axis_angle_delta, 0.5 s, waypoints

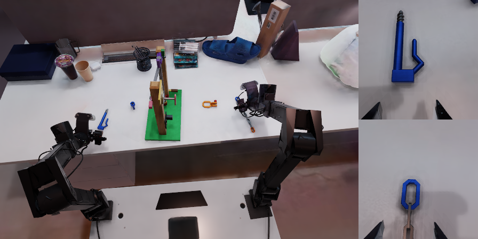R 427 -331 44, 69 15 -71, 21 -98 -1, 42. L 323 356 47, 69 -20 -70, -23 -97 5, 46. Camera -145 8 863, 52 -3 -85, -8 -100 -2

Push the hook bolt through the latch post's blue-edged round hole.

right position: 0.0 0.0 0.0; rotation: 0.36 -0.89 -0.27 0.1; gripper: 4.3
left position: 3.4 0.2 -3.4; rotation: 0.89 0.04 -0.46 3.0; gripper: 4.7
